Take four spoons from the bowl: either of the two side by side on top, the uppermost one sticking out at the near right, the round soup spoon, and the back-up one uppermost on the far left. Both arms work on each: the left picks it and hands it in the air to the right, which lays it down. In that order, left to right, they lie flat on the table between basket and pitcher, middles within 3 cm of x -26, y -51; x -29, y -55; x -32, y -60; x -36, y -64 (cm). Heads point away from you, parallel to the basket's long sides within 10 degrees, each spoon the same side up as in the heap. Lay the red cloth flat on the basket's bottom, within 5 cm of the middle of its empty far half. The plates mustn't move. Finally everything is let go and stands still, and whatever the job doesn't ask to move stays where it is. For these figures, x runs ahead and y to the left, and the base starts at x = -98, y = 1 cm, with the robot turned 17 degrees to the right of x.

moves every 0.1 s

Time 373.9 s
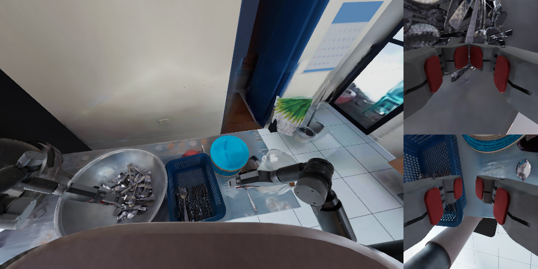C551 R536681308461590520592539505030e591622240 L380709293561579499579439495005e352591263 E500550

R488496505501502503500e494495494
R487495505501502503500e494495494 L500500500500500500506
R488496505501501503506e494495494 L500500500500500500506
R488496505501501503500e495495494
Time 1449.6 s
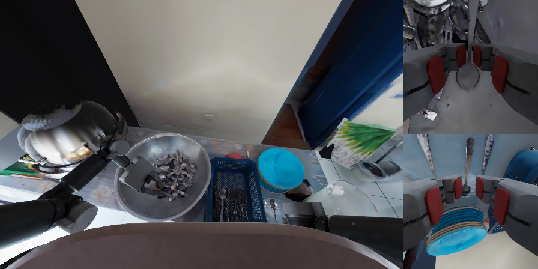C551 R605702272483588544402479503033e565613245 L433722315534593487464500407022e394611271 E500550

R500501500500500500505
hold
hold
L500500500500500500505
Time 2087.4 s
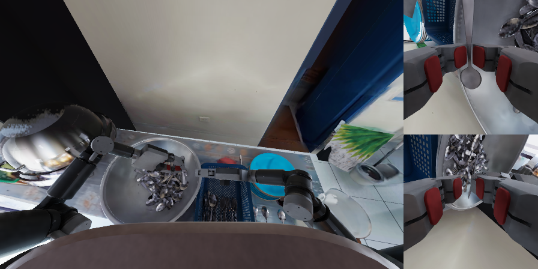C550 R496665322428562531431430480031e600625243 L473682337570571511430570487011e390614267 E500550

R490504500 L501497501500498496500
R491503500 L501497502500498497500
R492503500500500500506 L501498502500499498500
R494503500e489501496 L501498501500499498500
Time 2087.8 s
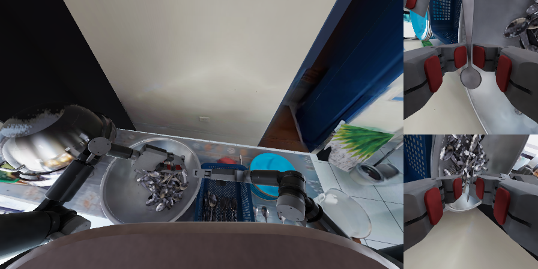C550 R492666322428562531431430480028e597626243 L473681338572568512433573486011e389615266 E500550

R495502500e489501495 L501498501500499498500
R495502500499500501505 L500499501500499498500
R495502500 L500499502501499498500e493501496
R495503500 L500499501501499498500e493501496
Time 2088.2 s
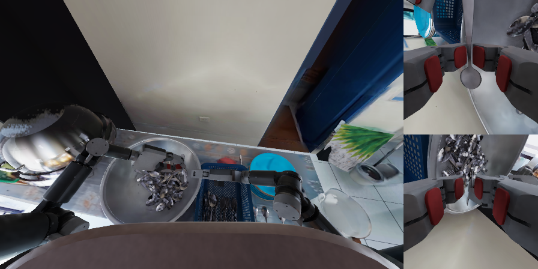C550 R490667322428562531432429481027e594626242 L474680339574566514436575485011e388615265 E500550

R495502500 L500500499500499498500
R496502500500500499505e491501496 L501499500
R497501500e490501495 L500499501500499499500
R496501499 L500499501
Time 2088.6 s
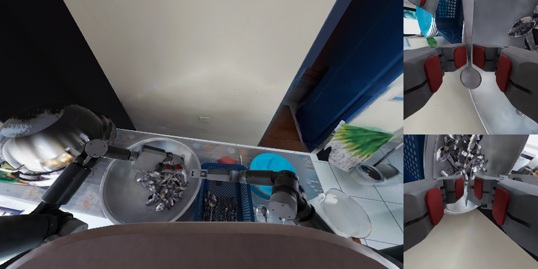C550 R489667322428562531431430481029e591625242 L474679339575564515438577485011e387615264 E500550

R497502500500500501506 L500500501500499499500
R497502500 L500500501
R498501500 L500500500
R498501499500500499506 L501499500500500499500
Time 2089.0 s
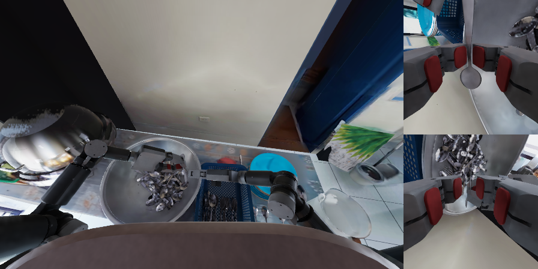C550 R488668322428562531432429481032e591625241 L474679339576564516438577484011e387616263 E500550

R498501500e492500496
R497501500e493500495 L500499501500499498500
R497501500500500501506 Le493500498
R498501500 L500500500e493500499
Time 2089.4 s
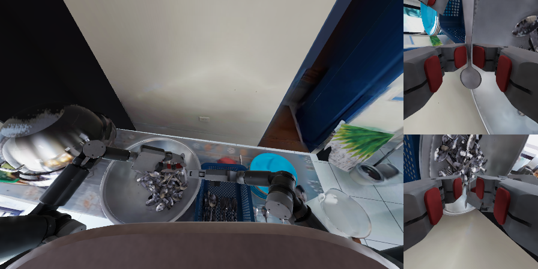C550 R487668322428562531432430481029e589625240 L474678339577562516440579484011e386616263 E500550

R498502500
R498502500500500500505 L500500501500499499500
R498501500 L501499501
R498501500e494500497
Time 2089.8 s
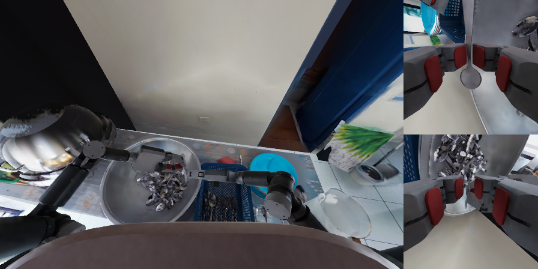C550 R486669322428562531432430481026e588625240 L474678339577561517441579483011e386616263 E500550

Re495500497
R499500499500500500505
hold
hold
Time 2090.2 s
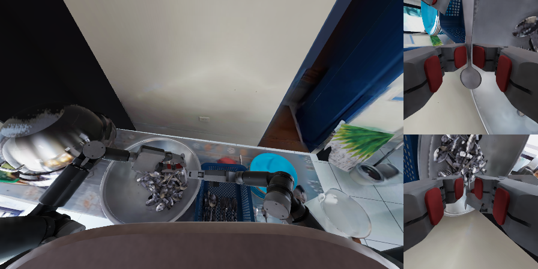C550 R486669322428562531432430480030e587625239 L474678339577561517441579483011e386616263 E500550

R500501500500500500505
hold
hold
R500500500500500500506
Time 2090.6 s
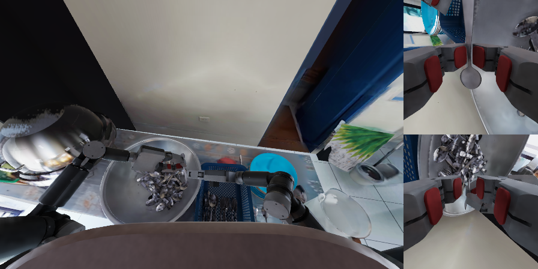C550 R486669322428562531432430480033e587625239 L474678339577561517441579483011e386616262 E500550

hold
hold
hold
hold
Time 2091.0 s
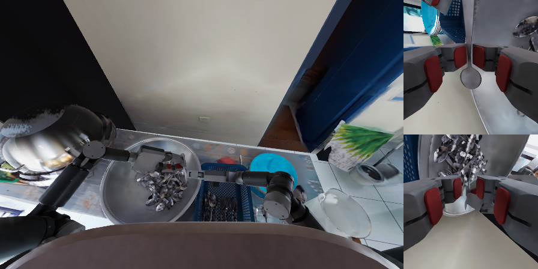C550 R486669322428562531432430480030e587625239 L474678339577561517441579483011e386616262 E500550

hold
hold
hold
hold
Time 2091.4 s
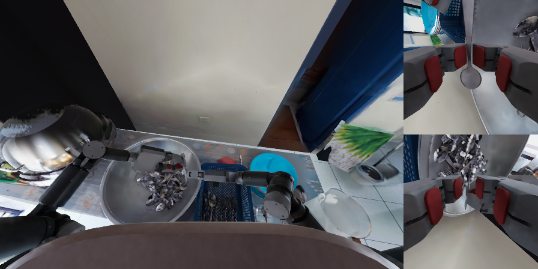C550 R486669322428562531432430480028e587625239 L474678339577561517441579483011e386616262 E500550

hold
R500501500500500500507
hold
hold
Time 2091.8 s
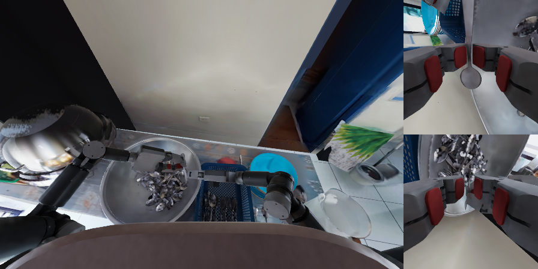C550 R486669322428562531432430481024e587625239 L474678339577561517441579483011e386616262 E500550

R500501500500500500506
hold
hold
R500500500500500500506
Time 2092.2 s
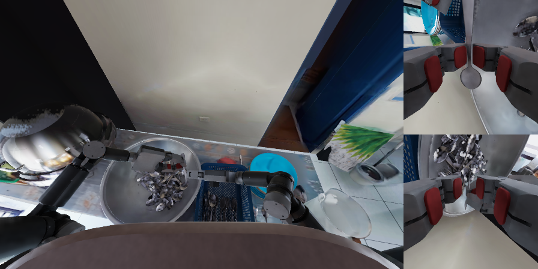C550 R486669322428562531432430481032e587625239 L474678339577561517441579483011e386616262 E500550

hold
hold
hold
hold
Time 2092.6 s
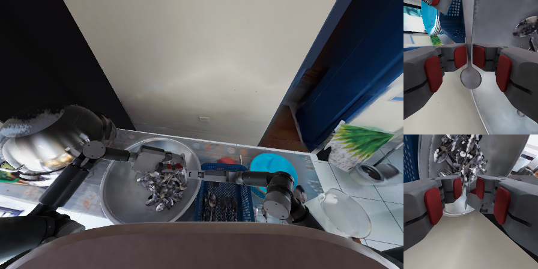C550 R486669322428562531432430481030e587625239 L474678339577561517441579483011e386616262 E500550

hold
hold
R500501500500500500505
hold
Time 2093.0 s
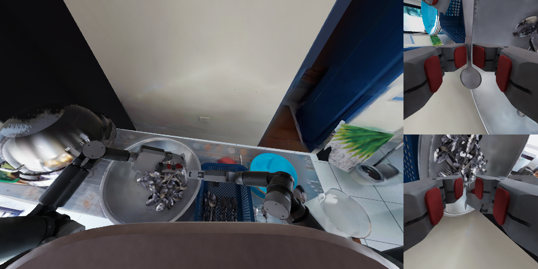C550 R486669322428562531432430481027e587625239 L474678339577561517441579483011e386616262 E500550

hold
R500500500500500500506
hold
hold
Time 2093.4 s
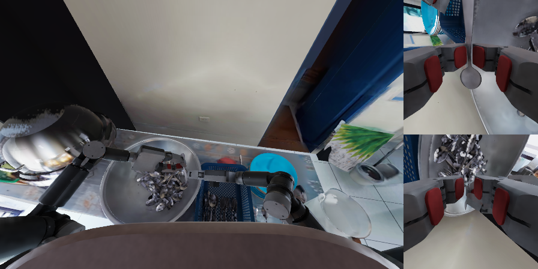C550 R486669322428562531432430481029e587625239 L474678339577561517441579483011e386616262 E500550

R500501500500500500506
hold
hold
hold
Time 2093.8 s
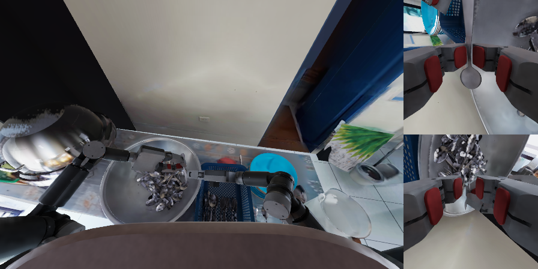C550 R486669322428562531432430481032e587625239 L474678339577561517441579483011e386616262 E500550

hold
hold
hold
R500501500500500500506
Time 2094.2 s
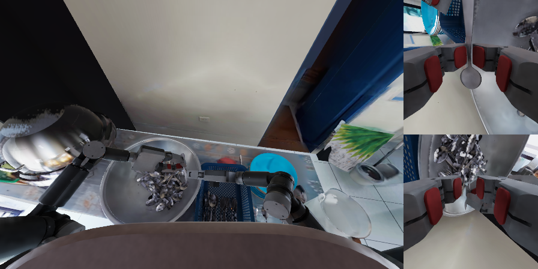C550 R486669322428562531432430481032e587625239 L474678339577561517441579483011e386616262 E500550

hold
hold
R500500500500500500507
hold
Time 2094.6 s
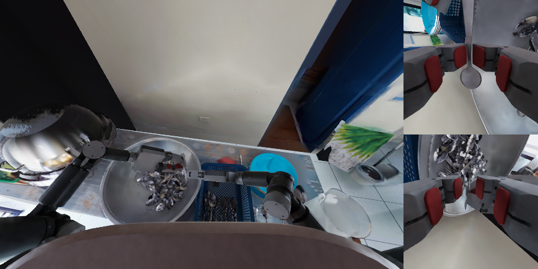C550 R486669322428562531432430481028e587625239 L474678339577561517441579483011e386616262 E500550

hold
R500501500500500500506
R496504502
R493506504
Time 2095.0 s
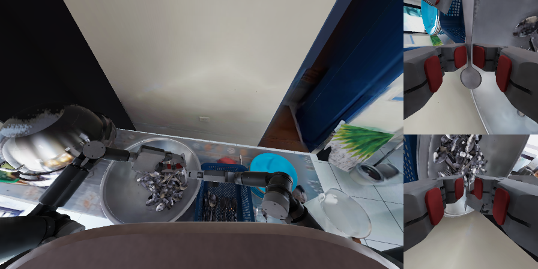C550 R485670322428562531432430481029e586625239 L474678339577561517441579483011e386616262 E500550

R493506504
R493505504
R494505503
R495505503
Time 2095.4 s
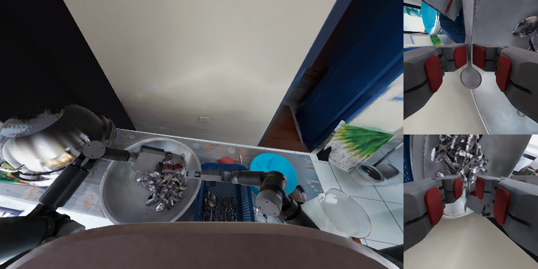C550 R482672323428562531432430481031e585625241 L474678339577561517441579483011e386616262 E500550

R495504503
R495504502500500500495
R496503502
R497503502500500500507e504501505
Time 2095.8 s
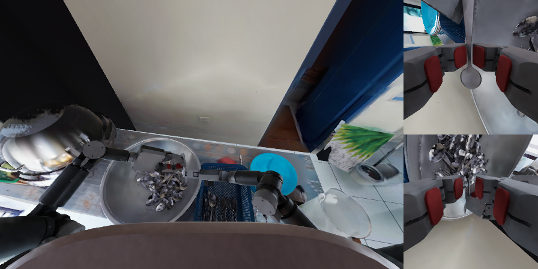C550 R480673324428562531432430481027e584624242 L474678339577561517441579483011e386616262 E500550

R496503502e504501505
R497504502
R498503501500500500505
R498501501
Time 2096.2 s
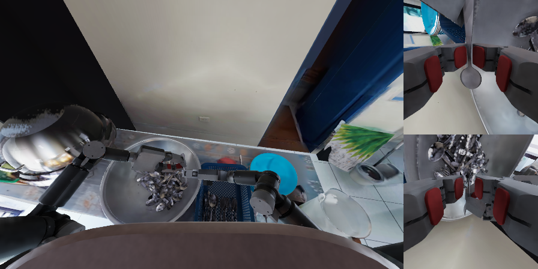C550 R479674325428562531432430481027e585624243 L474678339577561517441579483011e386616262 E500550

R498501501
R498502501
R498502501
R498502501
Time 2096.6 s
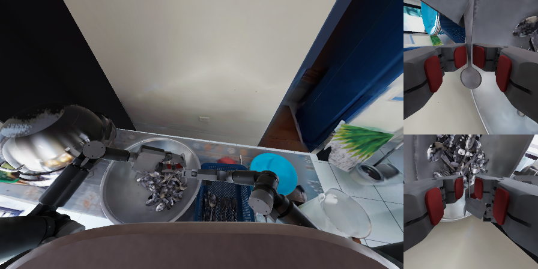C550 R478675325428562531432430481027e584624243 L474678339577561517441579483011e386616262 E500550

R498502501
R499501501e504501504
R499501501e504501505
R499502501
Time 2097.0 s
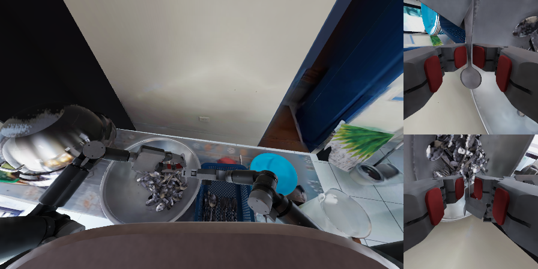C550 R478675326428562531432430481023e585624244 L474678339577561517441579483011e386616262 E500550

R498502501
R498502501
R498502501500500500495
R499502501
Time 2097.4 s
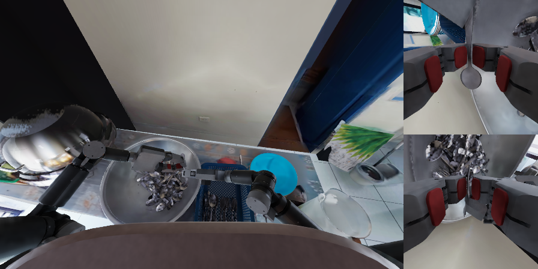C550 R477676326428562531432430481021e585624245 L474678339577561517441579483011e386616262 E500550

R498501501
hold
hold
hold
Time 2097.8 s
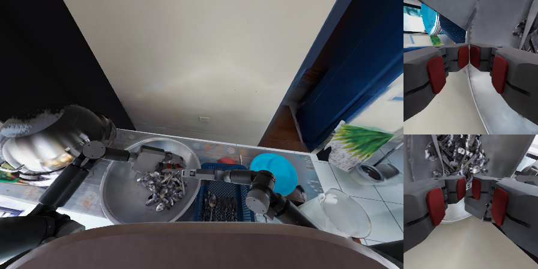C550 R477676326428562531432430481020e584624245 L474678339577561517441579483011e386616262 E500550

hold
hold
hold
hold
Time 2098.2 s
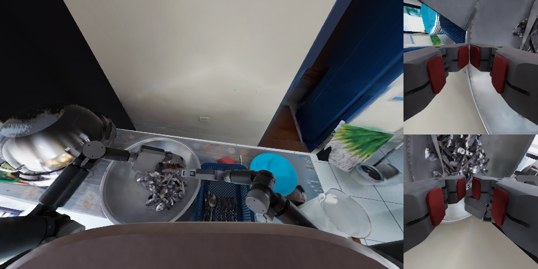C550 R476676326428562531432430481020e584624245 L474678339577561517441579483011e386616262 E500550

hold
hold
hold
hold
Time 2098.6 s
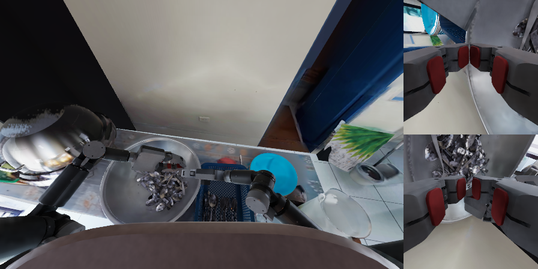C550 R476676326428562531432430481020e584624245 L474678339577561517441579483011e386616262 E500550

hold
hold
hold
hold
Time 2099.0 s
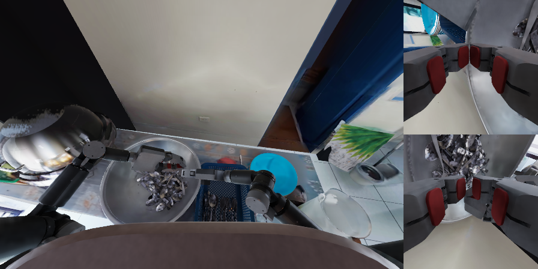C550 R476676326428562531432430481021e584624245 L474678339577561517441579483011e386616262 E500550

hold
hold
hold
hold
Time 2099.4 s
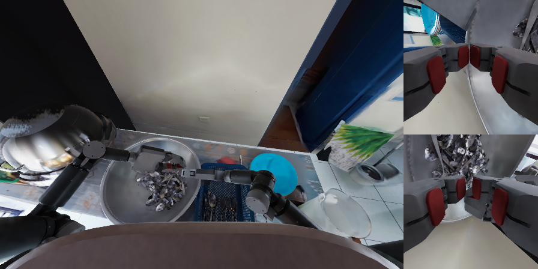C550 R476676326428562531432430481021e584624245 L474678339577561517441579483011e386616262 E500550

hold
hold
hold
hold
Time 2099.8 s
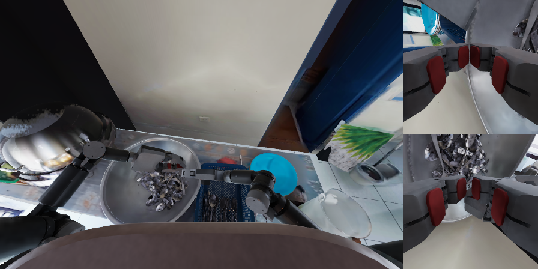C550 R476676326428562531432430481021e584624245 L474678339577561517441579483011e386616262 E500550

hold
hold
hold
hold
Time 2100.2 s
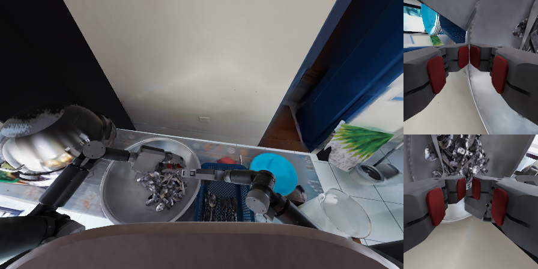C550 R476676326428562531432430481020e584624245 L474678339577561517441579483011e386616262 E500550

hold
hold
hold
hold
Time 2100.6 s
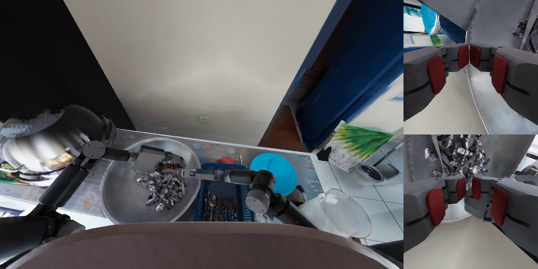C550 R476676326428562531432430481020e584624245 L474678339577561517441579483011e386616262 E500550

hold
hold
hold
hold
